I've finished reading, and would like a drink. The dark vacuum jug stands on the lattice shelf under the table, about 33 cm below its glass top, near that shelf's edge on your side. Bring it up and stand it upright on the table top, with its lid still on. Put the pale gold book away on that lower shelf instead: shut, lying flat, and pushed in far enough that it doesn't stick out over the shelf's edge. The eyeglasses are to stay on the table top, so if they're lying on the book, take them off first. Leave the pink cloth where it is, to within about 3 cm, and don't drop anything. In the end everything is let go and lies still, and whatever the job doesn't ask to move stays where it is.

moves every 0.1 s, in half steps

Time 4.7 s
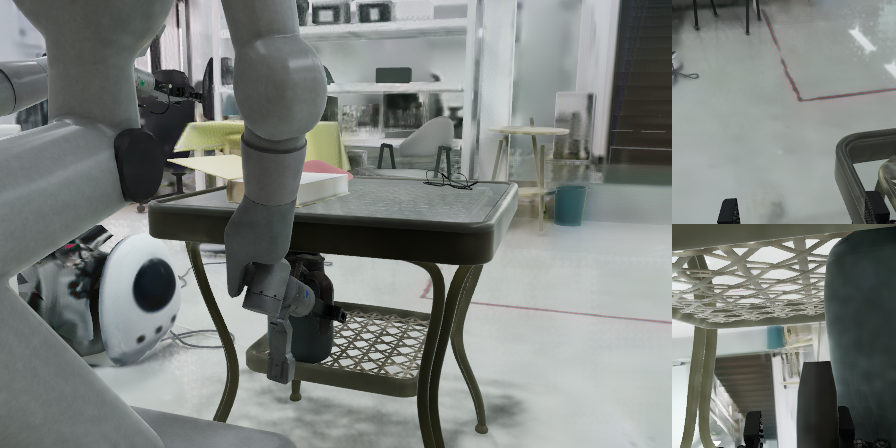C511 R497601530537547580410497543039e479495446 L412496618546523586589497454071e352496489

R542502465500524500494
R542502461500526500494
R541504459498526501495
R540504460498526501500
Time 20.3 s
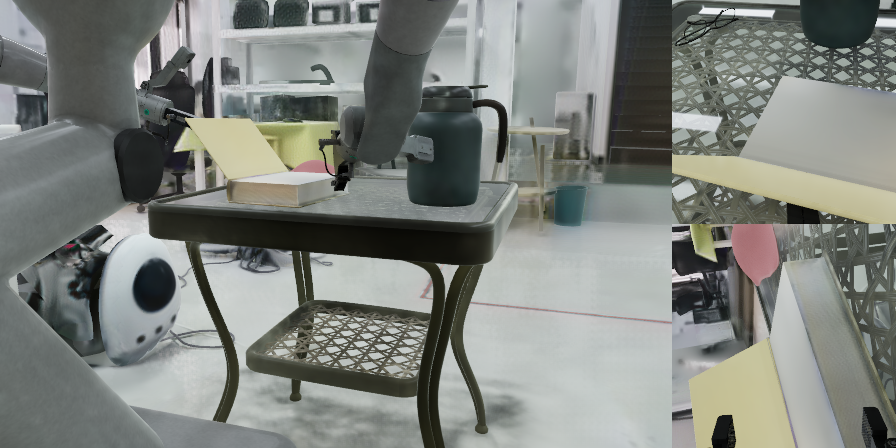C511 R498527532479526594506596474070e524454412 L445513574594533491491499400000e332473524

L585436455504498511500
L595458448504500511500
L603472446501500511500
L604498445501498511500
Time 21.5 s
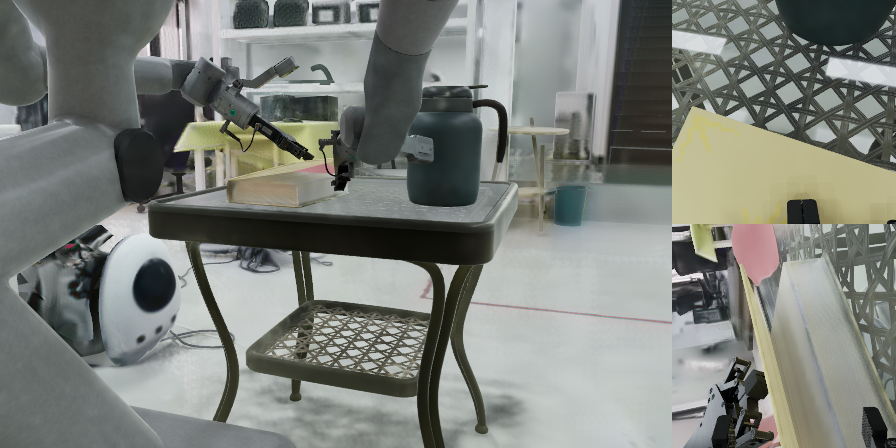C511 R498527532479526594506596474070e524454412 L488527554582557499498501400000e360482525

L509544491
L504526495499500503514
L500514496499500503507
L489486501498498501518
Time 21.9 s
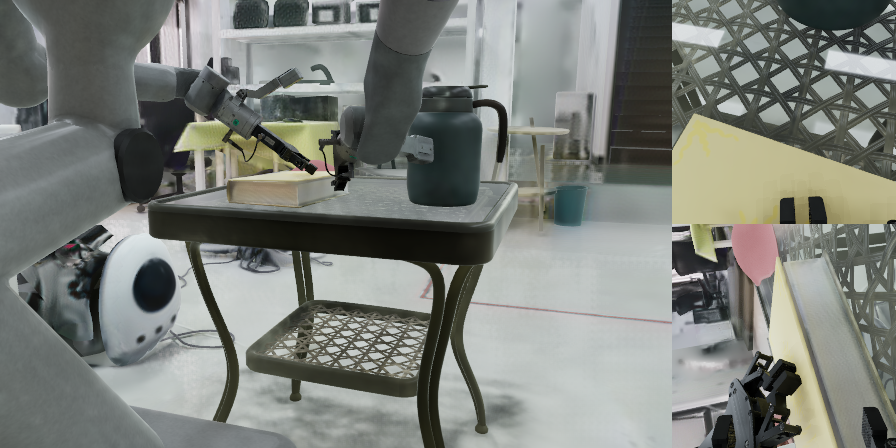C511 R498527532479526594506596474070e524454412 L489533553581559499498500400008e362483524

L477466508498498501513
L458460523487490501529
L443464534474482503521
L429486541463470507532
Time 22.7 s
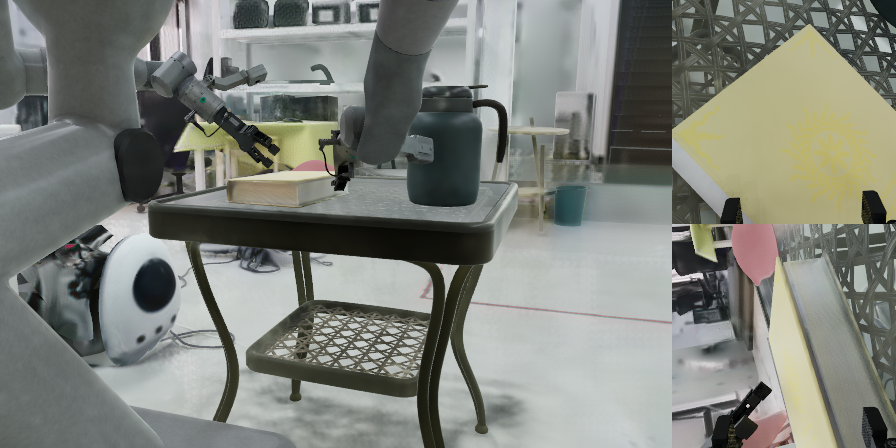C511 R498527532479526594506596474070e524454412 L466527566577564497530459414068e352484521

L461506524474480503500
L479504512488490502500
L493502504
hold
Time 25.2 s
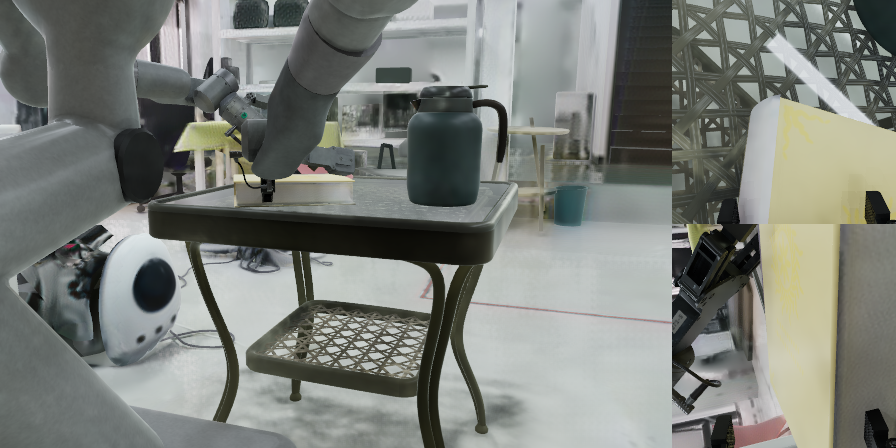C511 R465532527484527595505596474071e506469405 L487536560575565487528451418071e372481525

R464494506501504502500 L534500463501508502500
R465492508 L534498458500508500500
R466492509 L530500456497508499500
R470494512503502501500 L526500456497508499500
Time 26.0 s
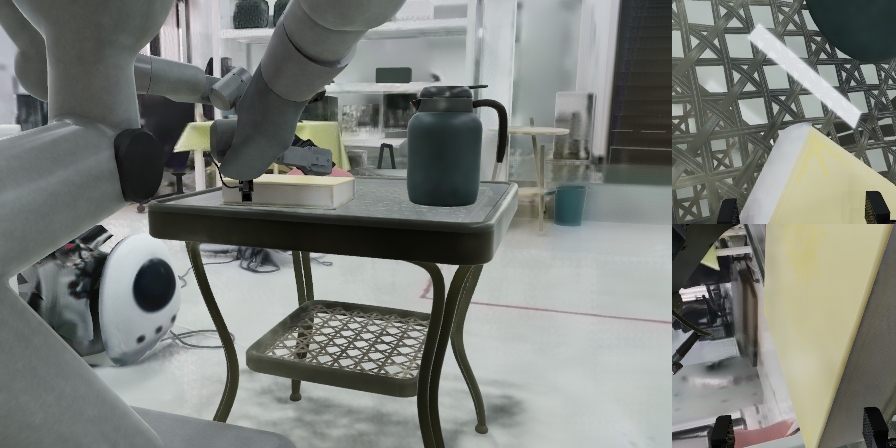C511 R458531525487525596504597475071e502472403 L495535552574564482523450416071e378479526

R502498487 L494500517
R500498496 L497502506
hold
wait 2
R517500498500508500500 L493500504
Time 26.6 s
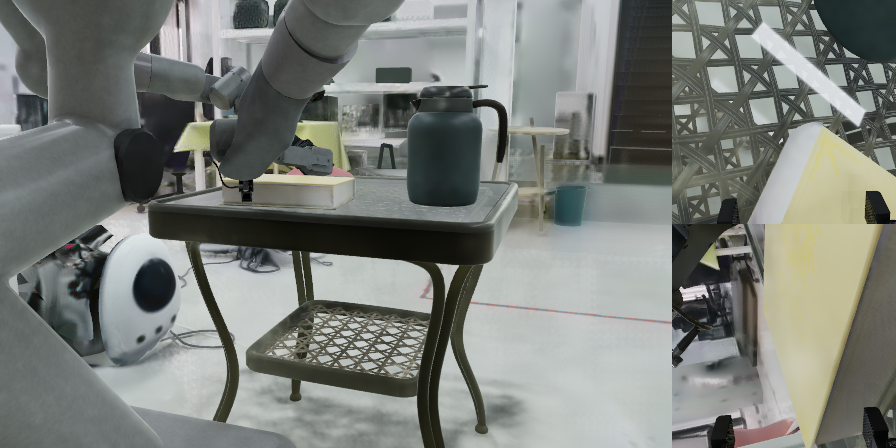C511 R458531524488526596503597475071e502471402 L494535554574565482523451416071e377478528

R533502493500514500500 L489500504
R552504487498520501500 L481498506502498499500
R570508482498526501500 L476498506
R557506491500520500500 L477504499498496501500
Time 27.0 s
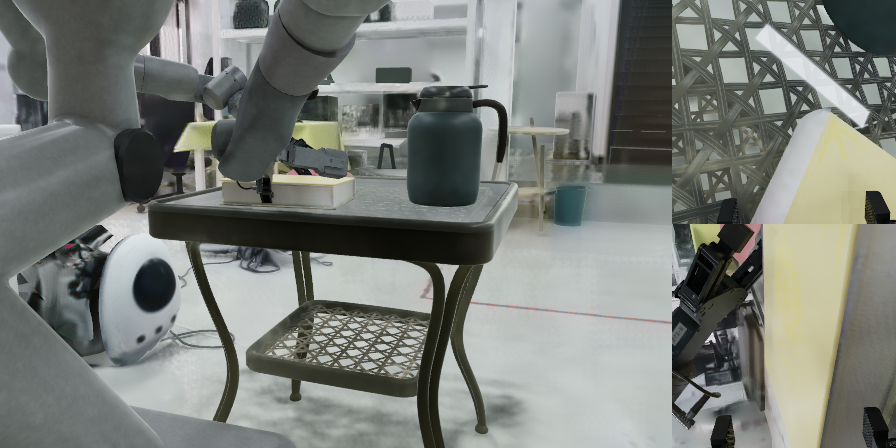C511 R468531522500526597500597474071e501469400 L491535555574565483523452416071e374479528

R536506503500512500500 L482504492
R519502514 L489504481
R510500522 L491504480
R507496521 L495504478
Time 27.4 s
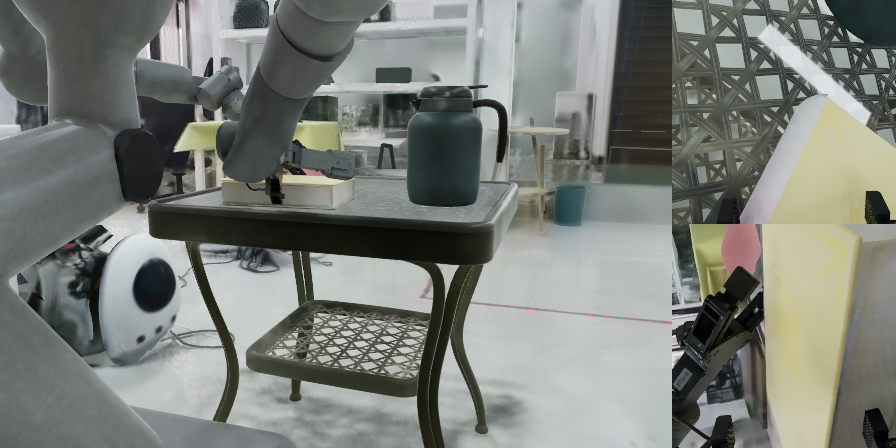C511 R473532524505526596499597474071e500470400 L489535553574565485525452416071e370481526

R505494518e492506502 L494504476e485504497
R506480511e497498495 L497504470e485504497
R506464503 L497504461496504500500
R506454499 L498504451496506500500
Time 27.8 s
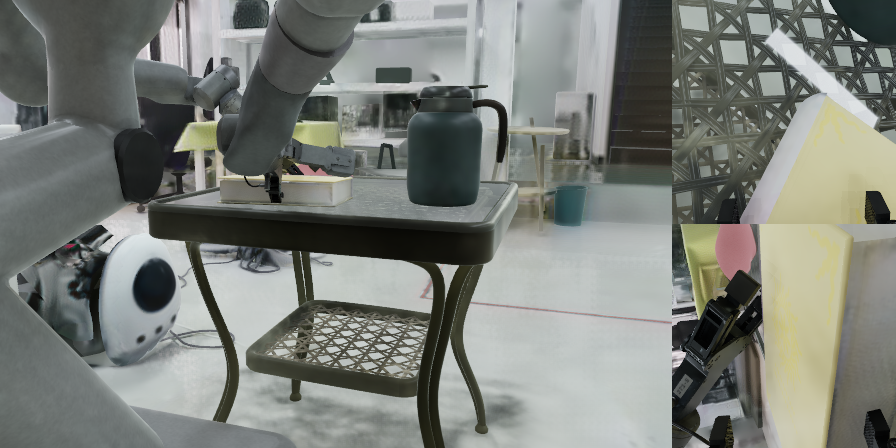C511 R473531524505529596498596472072e500469399 L488535552575565488527453416071e368482525

R506452499 L498504446495506498500
R506460483 L500504429493506499500
R506468469506498499500 L500504413493506499500
R504478457506498499500 L501502402493506499500
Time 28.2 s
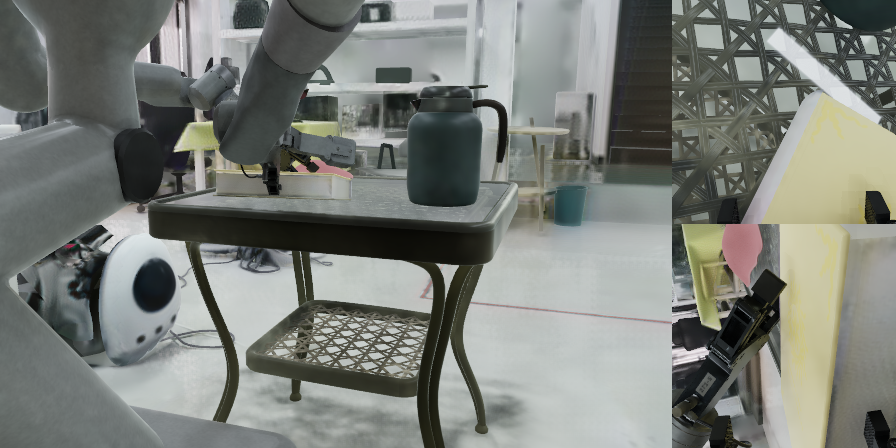C511 R472527518504529596498596471072e502464396 L487535546575565489527455415071e365484522

R502480453505498497500 L499502398490506499500
R502482449 L499502395490508499500
R502482449506498499500e499458473 L499502395491508500500
R502482449506498499500e495460475 L498502396491508500500
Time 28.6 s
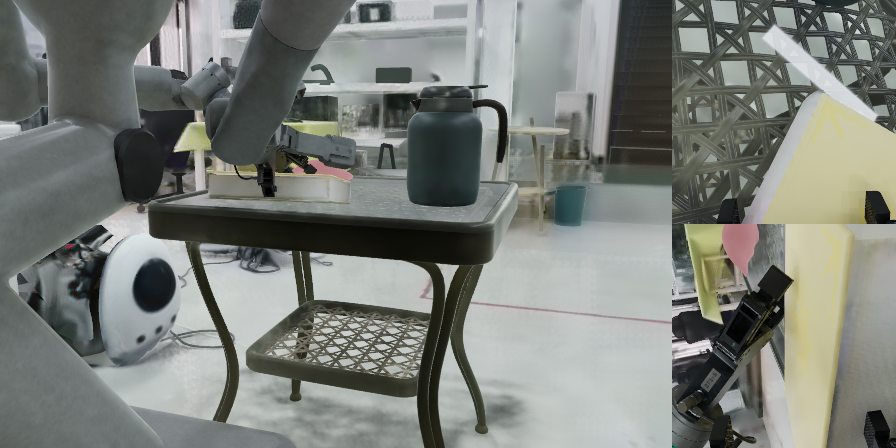C511 R472526504502528596498596472072e503455390 L486536533575566489527455415071e362489515

R502486446 L499500395490508499500e484514470
R502490449504498498500 L498500405492508498500e487510477
R502494453 L499500416493508499500
R500504468 L500500443493508499500
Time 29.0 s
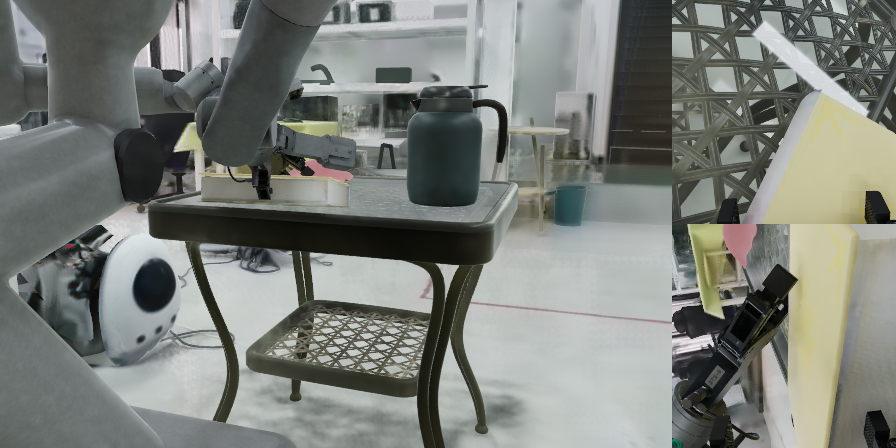C511 R471526493502527596499596473072e503448387 L486536522575565487526453416071e360491511

R499514478 L504500466493506499500
R494514476 L506500485496506500500
R491514471 L506502499
R489526467504504500500 L504502507
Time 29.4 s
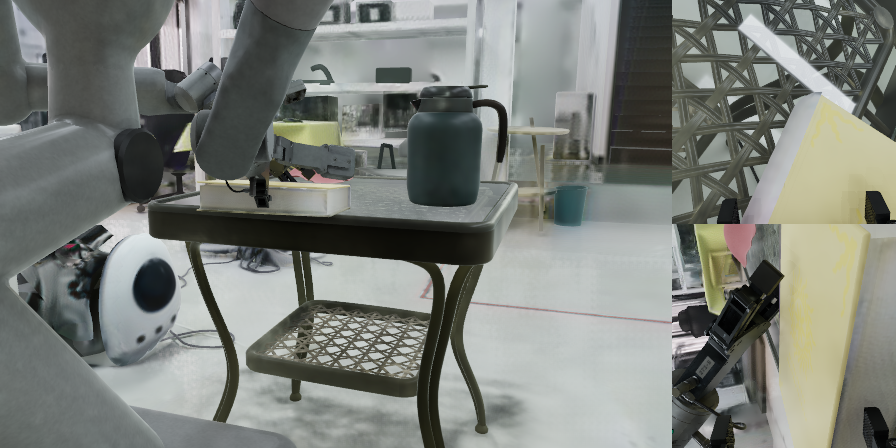C511 R471529488503524597500597476071e499450386 L487536520574565483523451416071e361491511

R487532473511510499500 L504500511
R490540485518518499500e410560490 L504500507
R490546494524524498500e394576502
R495542498520522498500
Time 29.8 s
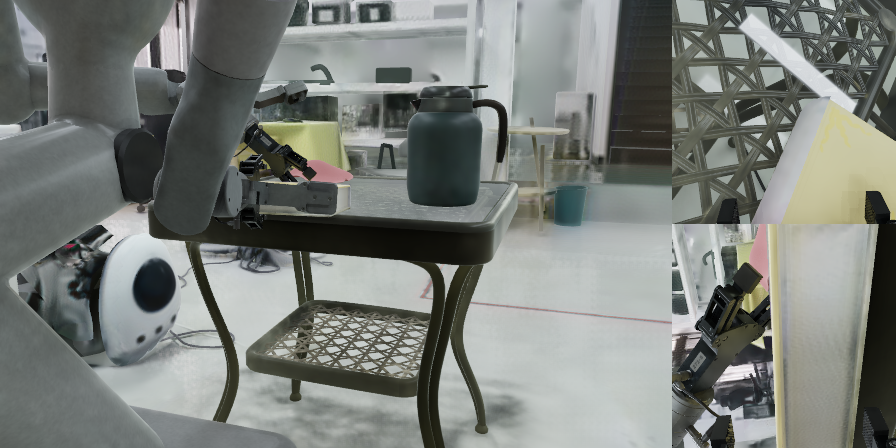C511 R469536485516511598499599489071e485460385 L487536521574565483523451416071e361490512

R494532501513514499500
R496516502507506501500 Le497494511
R496508502 Le497494511
L496502505
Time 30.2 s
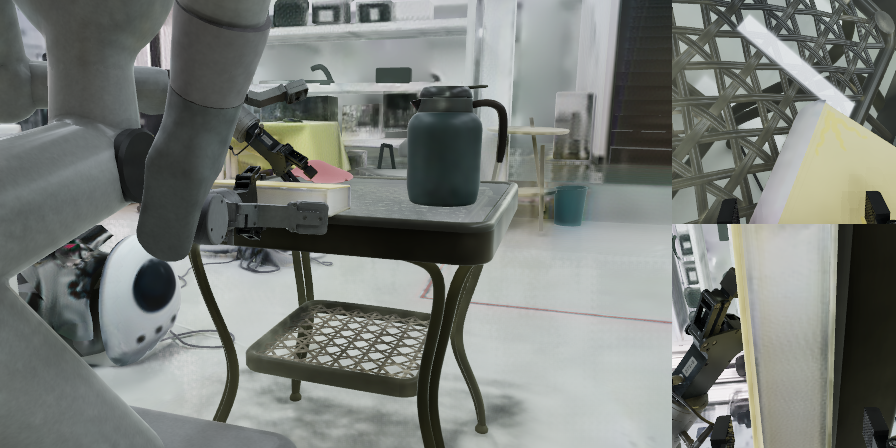C511 R469539485520507598499600494071e478465387 L488535521574564482523451416071e361490513

hold
hold
hold
hold
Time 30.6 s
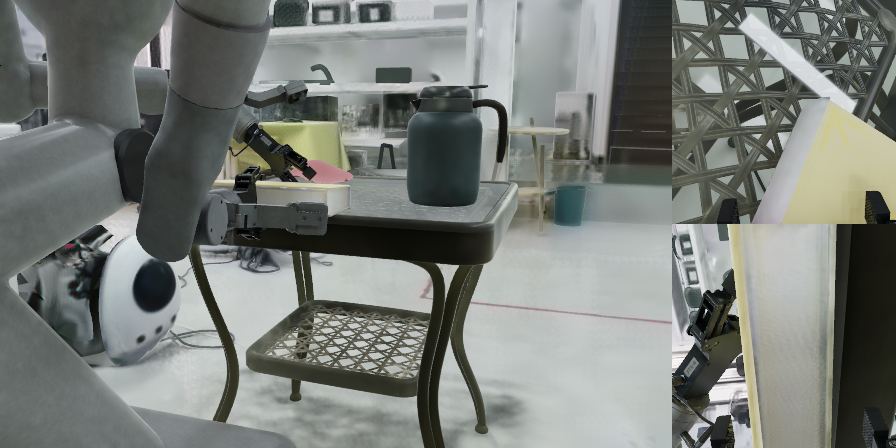C511 R469539485520506598499600494071e478465387 L487536521574565483523451416071e361490513

hold
hold
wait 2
R506500515 L497490504
R511500528500496500500 L495482507
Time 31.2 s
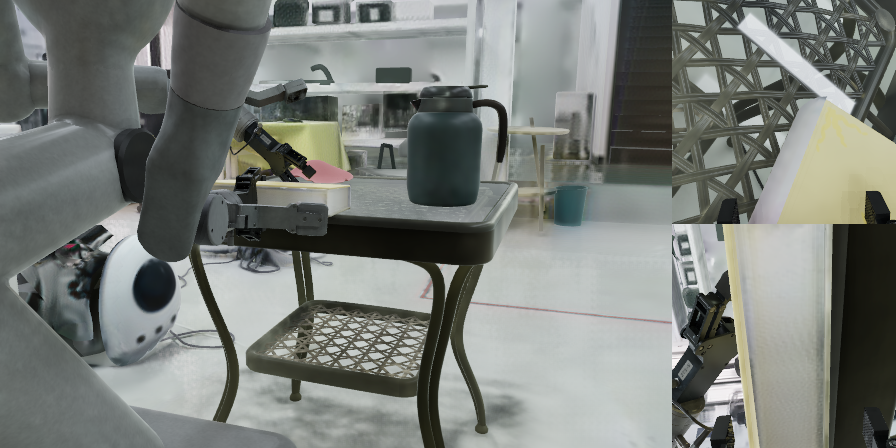C511 R469539486520507598499600493071e478465387 L487535521574565482523451416071e361490514

R514496542502492499500 L487464518
R517496548502492499500 L482452526
R512496539 L460450536
R508496527 L440454540
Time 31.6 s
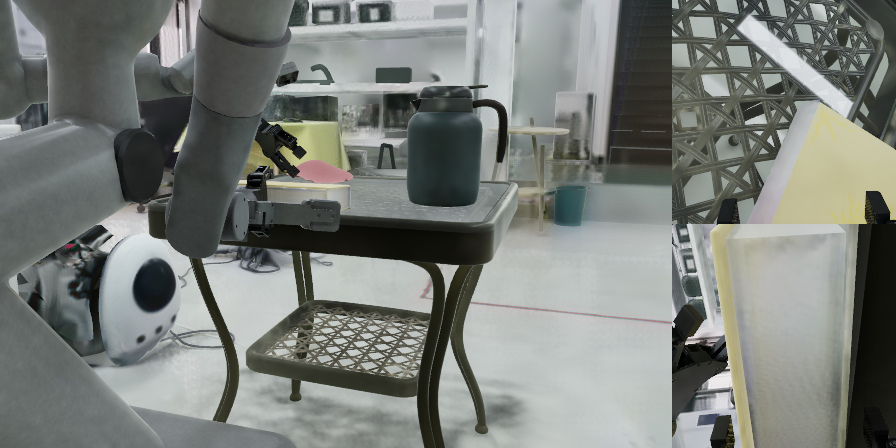C511 R471539494516507599498600493071e482468389 L481526525574565482523451416071e355487516

R503498514499500498460 L420460546
R501496506499500498460e492500498 L411460547e415460528
R502492499502500499460e492494493 L403462549e407450531
R502490492500502500460 L403464551
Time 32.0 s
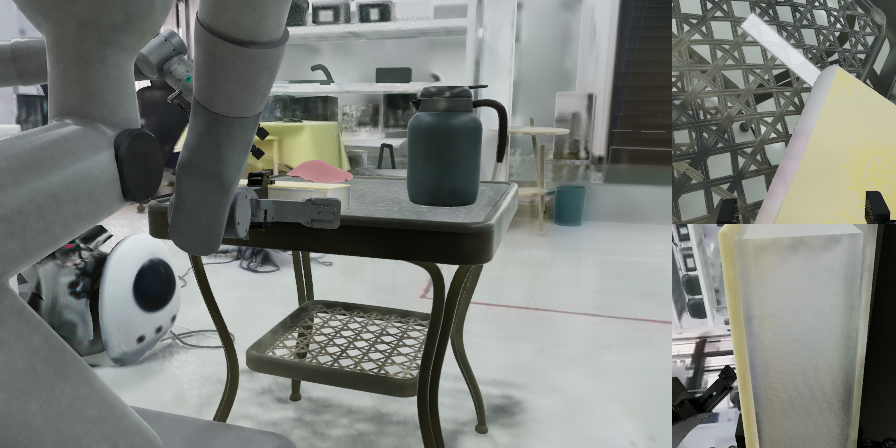C511 R471539495516507599499600493047e482467389 L463518534574564482523450416071e339480520

R503480485500500500460 L405462548
R502470483500500500460 L407462547
R502470487 L427470538
R502474492 L447480529e453452510
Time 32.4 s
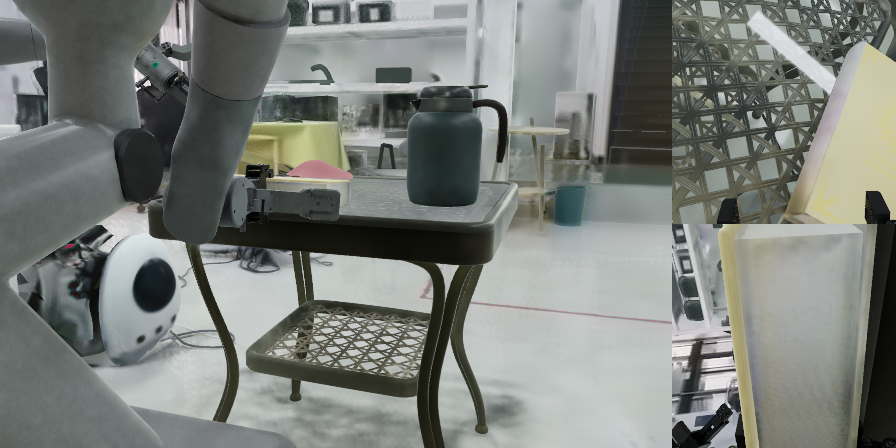C511 R471536492516508598498600492047e482464387 L447512542574564482523450416071e326472521

R504482498 L475488514e474468510
R504488503 L490498508
R502490504
R502490504
R502490504
R502490504
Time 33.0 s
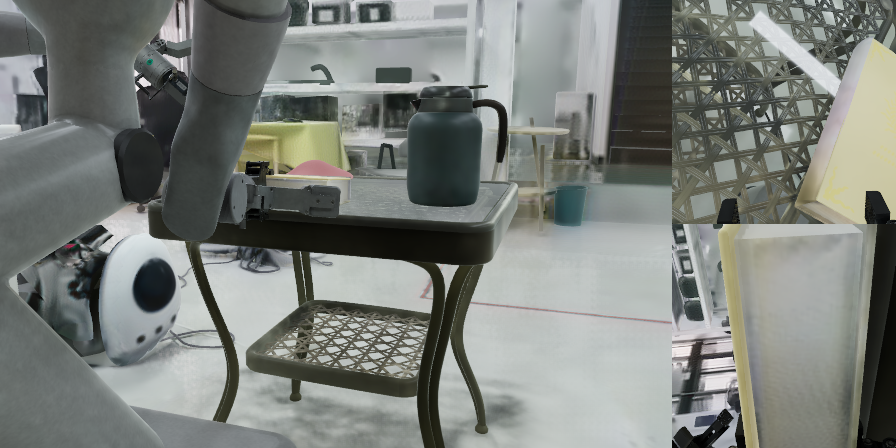C511 R471534491516508598498600492047e483463386 L445511543574565483523451416071e323468523

R502492504
R501496502
hold
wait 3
R507498487502502499490
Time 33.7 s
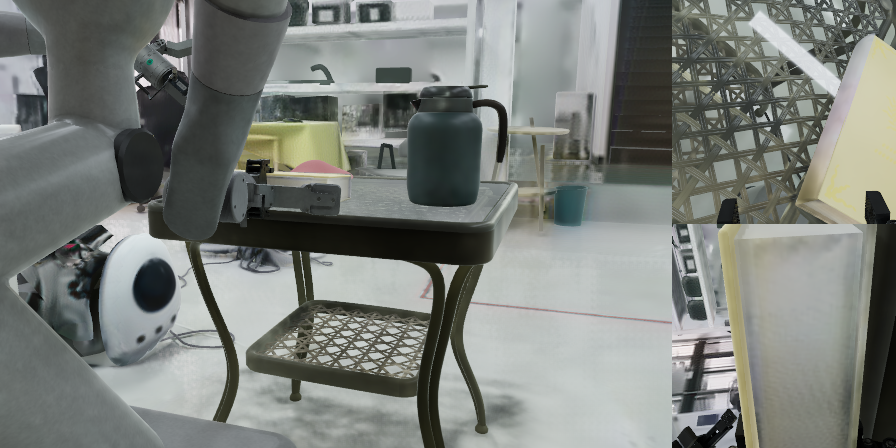C511 R471533491516506599499600494047e483462386 L445511543574565483523451416071e323468523

R513496474
R528500443504504498490
R537498422506506499490
R543504396504508500490
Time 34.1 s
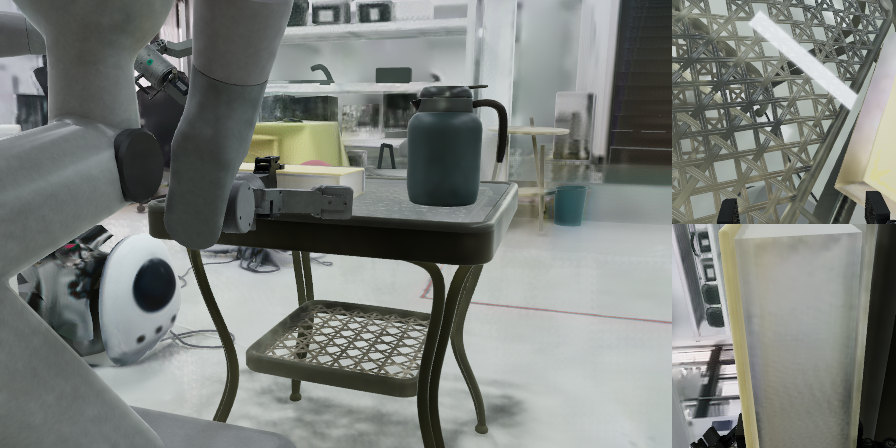C511 R476531482519502598500600498047e483459384 L445511543574565483523451416071e323468523

R544504380502508499490e469462473
R536516375494508501490e461460471
R528524377488510502490
R514552401480506504490
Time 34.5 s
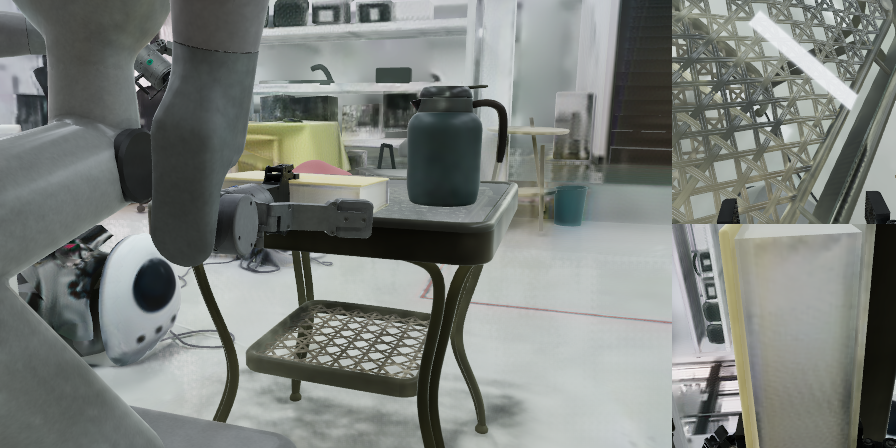C511 R484534457524504597499600496047e477453380 L445511543574565483523451416071e323468523

R501574424473502508490
R496600463467500511490e469514501
R492614493466500512490e465528508
R504612528473504508490
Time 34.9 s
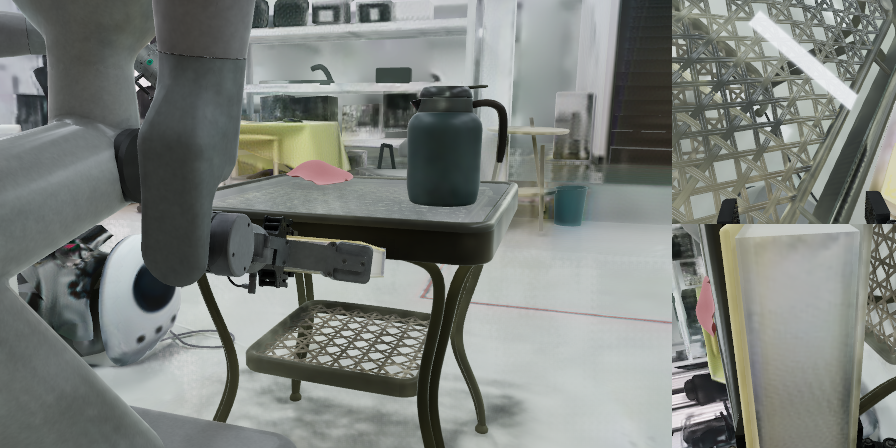C511 R483555451523528593492596473047e473456381 L445511543574565483523451416071e323468523

R507608551477502508490
R512596580483504507490
R520588594489506504490
R524584606493508504490
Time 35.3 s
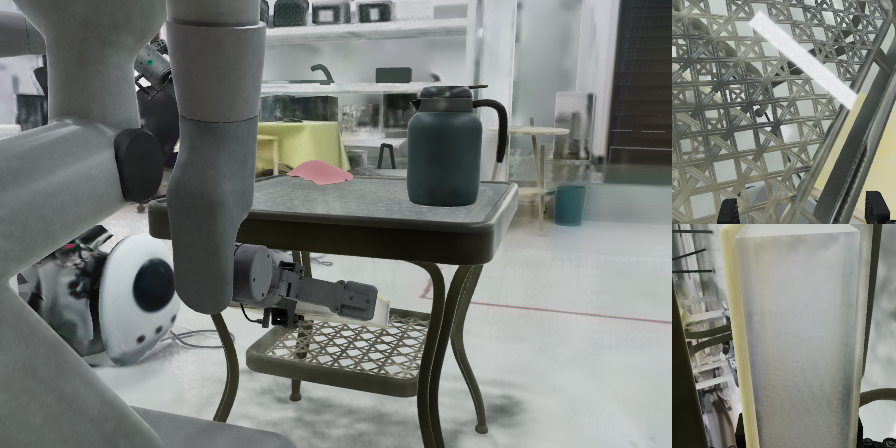C511 R486574466524540588488592462047e473469389 L445511543574565483523451416071e323468523

R525584607491508505490e480578568
R524582610491506505490e480576575
R529578610493508504490
R527566611495506503490
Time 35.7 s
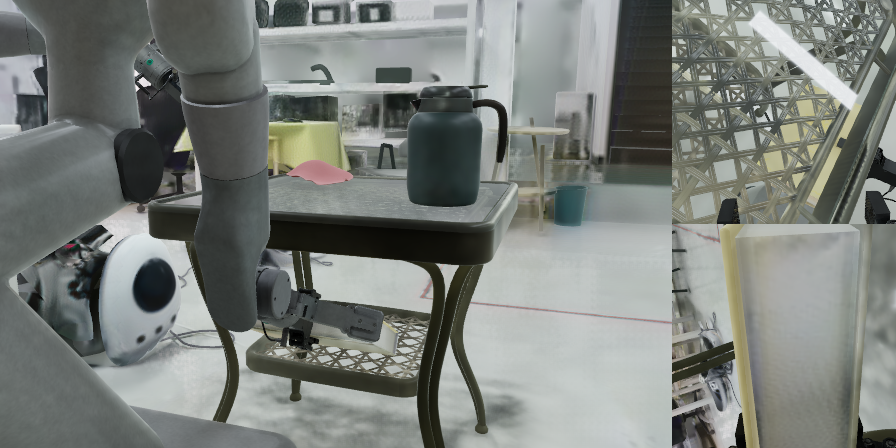C511 R490589484527546585485589457047e470482402 L445511543574565483523451416071e323468523

R520556615495504503490
R514544616493502504490
R510534618495500503490
R509524616496498502490
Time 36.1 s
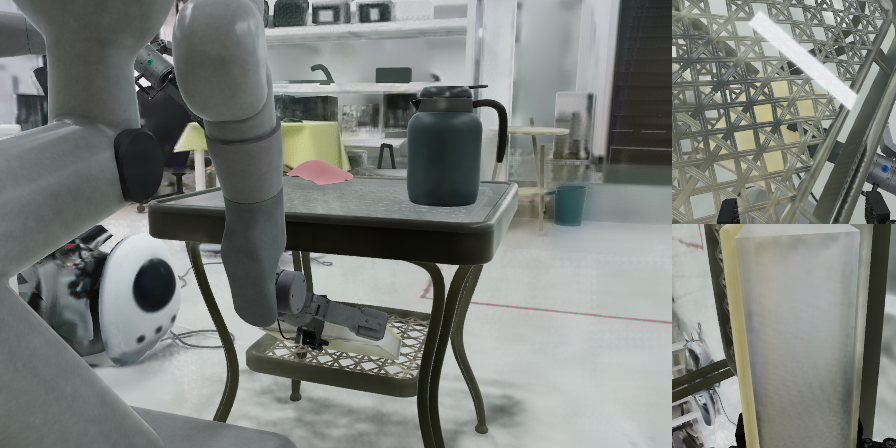C511 R495599508527551582482586453047e471492421 L445511543574565483523451416071e323468523

R508522614495496503490
R511520606
R511518599497498504490
R509520582
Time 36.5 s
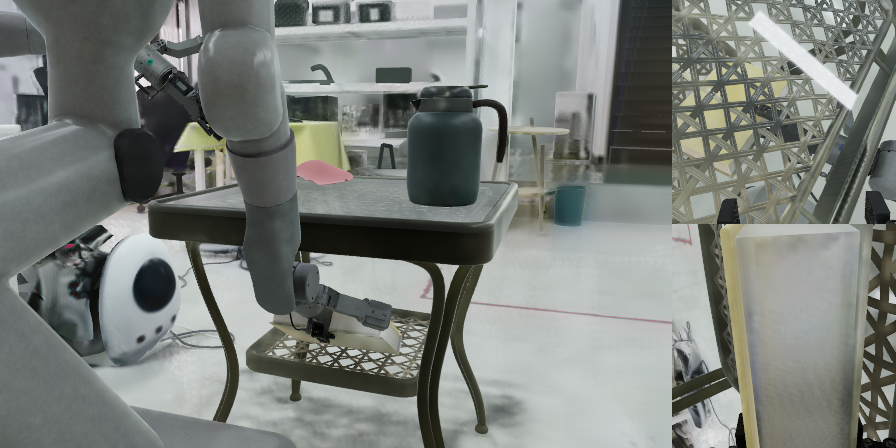C511 R497604527525553581482585450047e473496437 L445511543574565483523451416071e323468523

R510520568496498502490
R507520546495500503490
R505516534493500504490
R499512519495500503490
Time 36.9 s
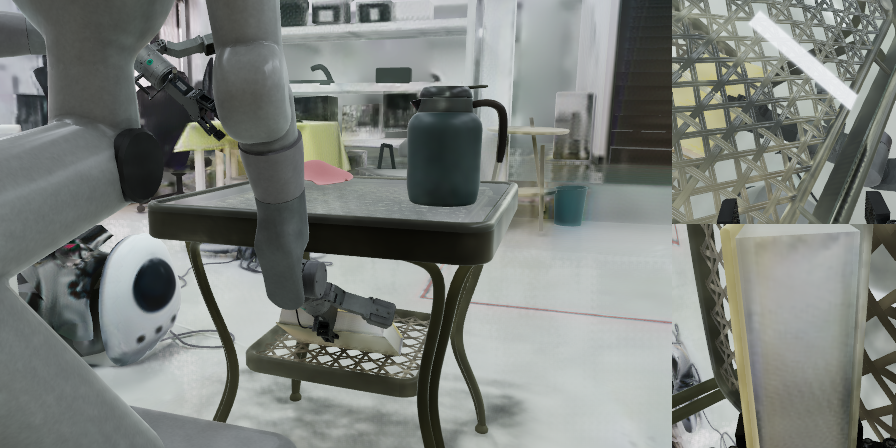C511 R499607535524557579481582447047e474496450 L445511543574565483523451416071e323468523

R500508512495500503490
R496504505497500504524
R496504502499500503524
R496504497498500501521
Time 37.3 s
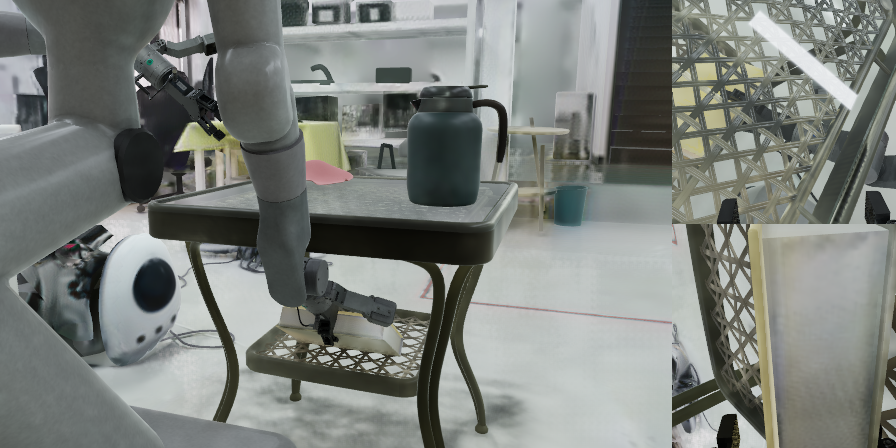C511 R499607537524557579481582446065e475496451 L445511543574565483523451416071e323468523

R497506495498500501505
R495506496
R495508496
R497502499
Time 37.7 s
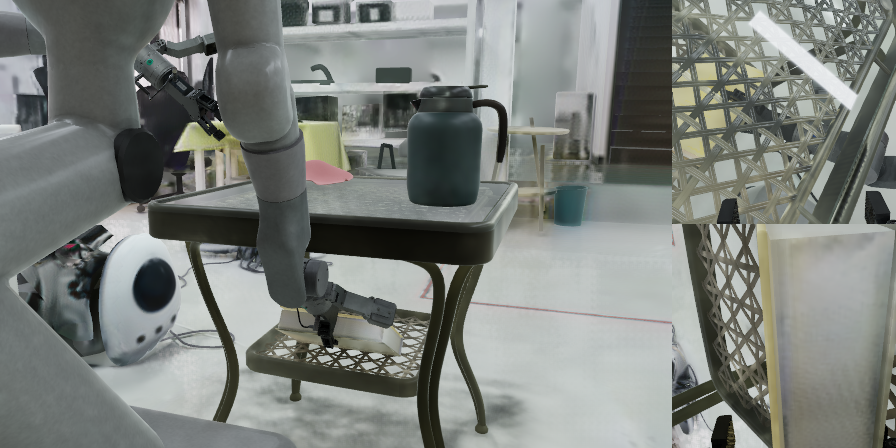C511 R499608536524558578480582446070e475496452 L445511543574565483523451416071e323468523

R497512499493500504500
R498524496487500505500
R497534490482500505500
R495540487479500507500
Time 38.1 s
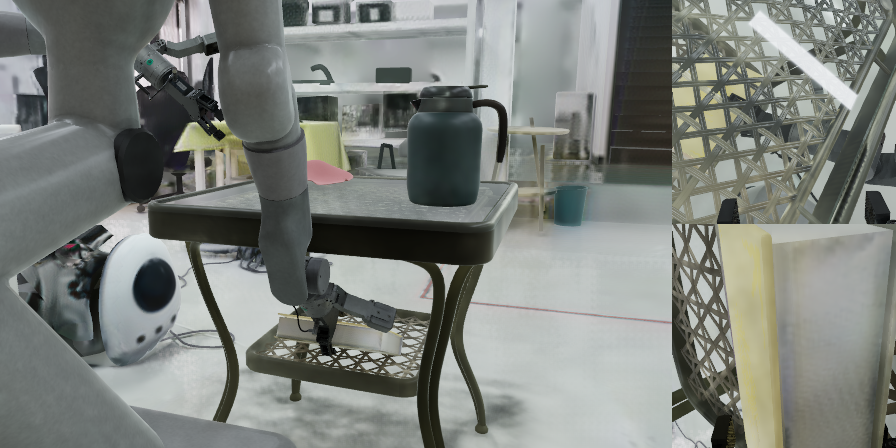C511 R498613534521566572478575438070e475495454 L445511543574565483523451416071e323468523

R491540480480500509500
R491536475482500508500
R489526472485500506500
R491518475489500504500
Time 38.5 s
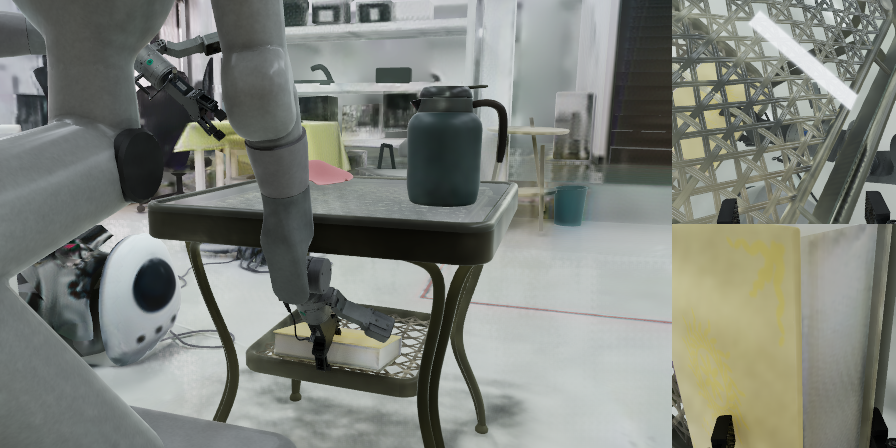C511 R496620530517576563474565429070e475495457 L445511543574565483523451416071e323468523

R494508476494500501500
R496504480
R499502487
R500504488
